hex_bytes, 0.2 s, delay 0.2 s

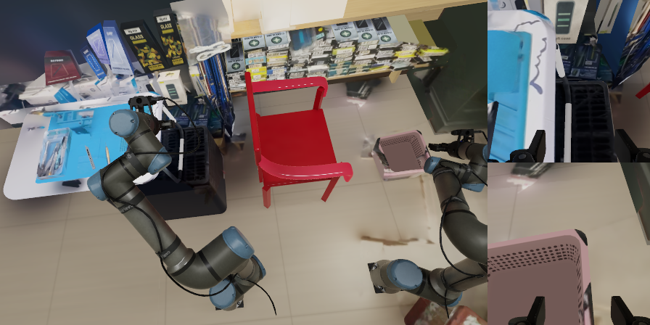R 833 1279 660, -11 79 60, 99 10 5, 62. L -392 853 570, -3 85 53, 100 -1 8, 65. Camera 1516, -8 90 43, 100 9 0

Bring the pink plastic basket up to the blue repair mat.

7D18218BE8008008004B87436067F77F97D78173F7
